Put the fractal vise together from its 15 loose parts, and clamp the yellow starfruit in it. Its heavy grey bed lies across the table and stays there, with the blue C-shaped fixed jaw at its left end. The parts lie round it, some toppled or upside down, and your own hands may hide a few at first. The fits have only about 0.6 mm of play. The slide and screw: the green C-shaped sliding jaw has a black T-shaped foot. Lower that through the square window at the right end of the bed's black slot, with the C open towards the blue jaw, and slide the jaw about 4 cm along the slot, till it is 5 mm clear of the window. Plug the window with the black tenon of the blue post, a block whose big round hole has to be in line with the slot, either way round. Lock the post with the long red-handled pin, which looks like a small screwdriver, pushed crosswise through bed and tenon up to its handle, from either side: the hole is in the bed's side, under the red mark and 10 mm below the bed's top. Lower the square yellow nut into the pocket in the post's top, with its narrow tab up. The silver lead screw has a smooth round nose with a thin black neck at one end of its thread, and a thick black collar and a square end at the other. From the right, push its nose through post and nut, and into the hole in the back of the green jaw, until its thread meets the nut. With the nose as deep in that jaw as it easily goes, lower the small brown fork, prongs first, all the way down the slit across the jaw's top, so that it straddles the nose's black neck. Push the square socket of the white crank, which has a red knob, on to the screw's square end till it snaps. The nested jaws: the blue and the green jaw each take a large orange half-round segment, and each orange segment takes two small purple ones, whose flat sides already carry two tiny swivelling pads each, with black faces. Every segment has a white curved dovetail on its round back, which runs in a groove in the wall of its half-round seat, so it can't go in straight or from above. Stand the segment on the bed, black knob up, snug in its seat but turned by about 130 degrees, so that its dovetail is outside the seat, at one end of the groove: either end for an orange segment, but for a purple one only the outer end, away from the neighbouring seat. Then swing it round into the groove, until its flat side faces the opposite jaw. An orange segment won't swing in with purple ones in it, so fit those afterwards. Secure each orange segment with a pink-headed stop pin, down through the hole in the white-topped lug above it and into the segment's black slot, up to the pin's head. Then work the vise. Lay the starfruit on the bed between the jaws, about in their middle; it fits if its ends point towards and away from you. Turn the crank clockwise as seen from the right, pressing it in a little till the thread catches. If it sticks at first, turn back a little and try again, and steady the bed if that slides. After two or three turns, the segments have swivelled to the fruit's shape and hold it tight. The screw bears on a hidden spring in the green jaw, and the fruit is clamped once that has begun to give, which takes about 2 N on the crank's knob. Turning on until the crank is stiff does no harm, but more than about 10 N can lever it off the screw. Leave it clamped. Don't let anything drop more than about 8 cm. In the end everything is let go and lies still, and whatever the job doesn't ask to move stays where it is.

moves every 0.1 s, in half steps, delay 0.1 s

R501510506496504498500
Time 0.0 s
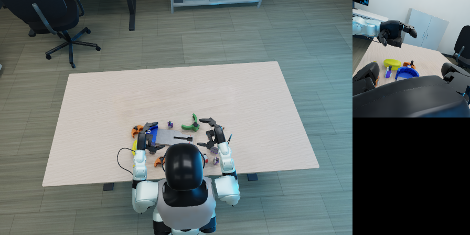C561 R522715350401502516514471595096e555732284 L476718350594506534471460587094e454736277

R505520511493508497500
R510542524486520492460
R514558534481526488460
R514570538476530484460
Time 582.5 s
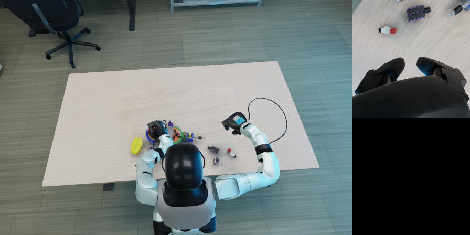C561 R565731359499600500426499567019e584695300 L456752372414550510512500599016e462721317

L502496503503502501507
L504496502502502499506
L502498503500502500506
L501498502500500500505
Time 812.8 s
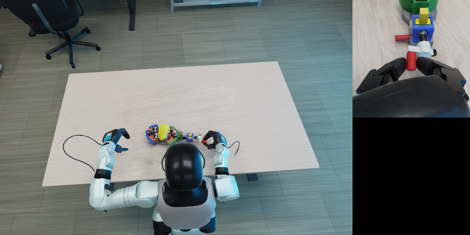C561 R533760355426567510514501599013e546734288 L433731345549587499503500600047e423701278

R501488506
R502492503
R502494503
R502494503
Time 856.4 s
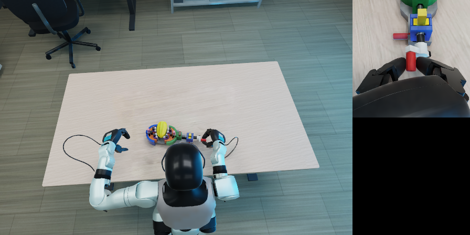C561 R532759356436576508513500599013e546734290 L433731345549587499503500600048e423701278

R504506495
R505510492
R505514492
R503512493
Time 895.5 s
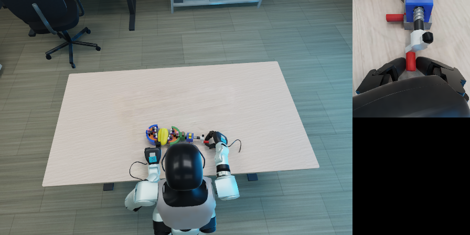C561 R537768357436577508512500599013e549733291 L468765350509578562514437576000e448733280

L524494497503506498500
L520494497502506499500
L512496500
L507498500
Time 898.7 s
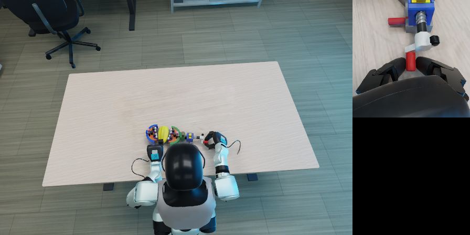C561 R536767356436576509514500599013e548734290 L472764353512577563515436575000e449734282

R493488493 L500494488
R492486495 L500492488
R492484495 L500492488
R492484495 L500494488
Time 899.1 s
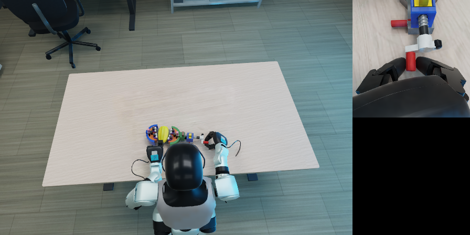C561 R536765355436576509514500599013e548734289 L472763351512577563515436575000e449733281

R492484495 L502492487
R492484498 L500494486
R492486498 L499494487
R493486500 L500494488
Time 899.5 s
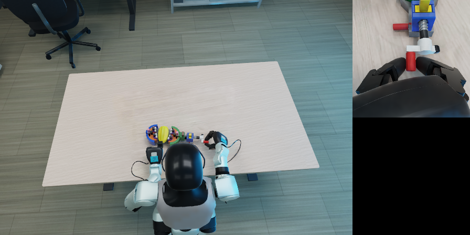C561 R536762355436576509514500599013e548734288 L472762349512577563515436575000e448733279

R494484501 L500494488
R494486501 L501494490
R494486506 L502494492
R494484509 L500496493
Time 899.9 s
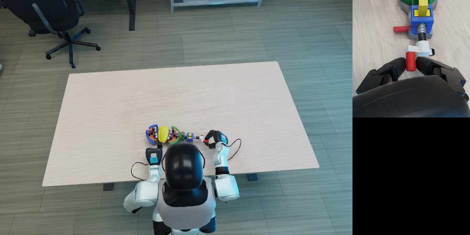C561 R536760355436576509514500599013e548734288 L471761348512577563515436575000e447733278

R495486508 L500496493
R496492505 L500498493
R497496502 L500498496
R496496500
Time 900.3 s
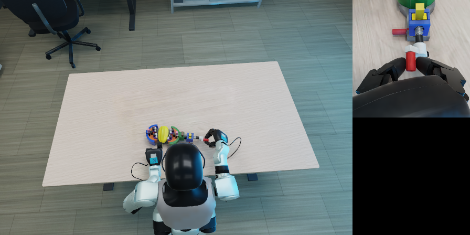C561 R536758356436576509514500599013e548734290 L471761347513577563515436575000e447732277

R496498500
R496498500
R496498500
hold
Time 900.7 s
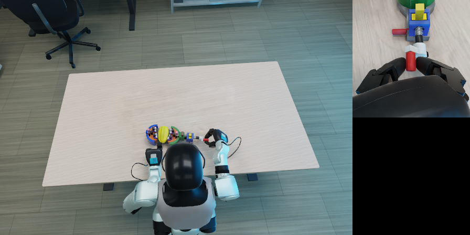C561 R536758356436576509514500599013e548734290 L471761347512577563516436575000e447732277

hold
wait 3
R499496506
R496492509
R497490511
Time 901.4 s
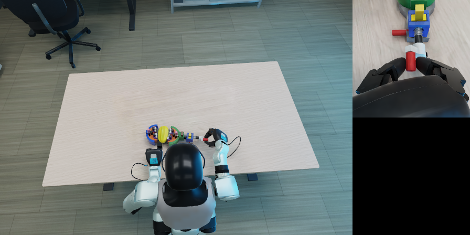C561 R535757357436576509513500599013e548734290 L471761346512577563516436575000e446732277

R500496507
R501496509
R501496513
R501496513
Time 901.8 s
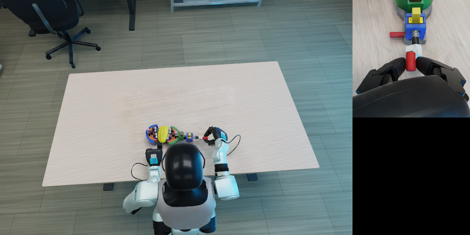C561 R535756358436576508513500599013e548733292 L471761346512577563516436575000e446732277

R502500515
R502500515
R502502515
R502504515
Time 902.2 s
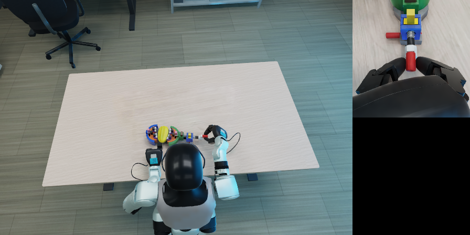C561 R535756361436577508513500599013e548733295 L471761346512577563516436575000e446732277

R502506515
R501506513
R500510512
R500510512
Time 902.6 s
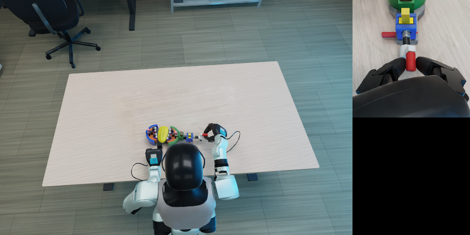C561 R535756363437577508512500599013e548732297 L471761346512577563516436575000e446732277

R500510512
R502512511
R499514510
R498514508
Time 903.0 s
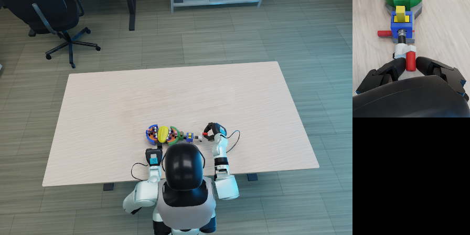C561 R535758365437577508512500599013e548732299 L471761346512577563516436575000e446732277

R500514507
R499516506
R499514506
R498516504
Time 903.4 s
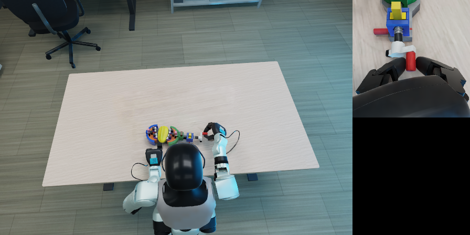C561 R535760366437577508512500599013e548731300 L471761346512577563516436575000e446732277

R498518501
R498516501
R497516499
R497516499
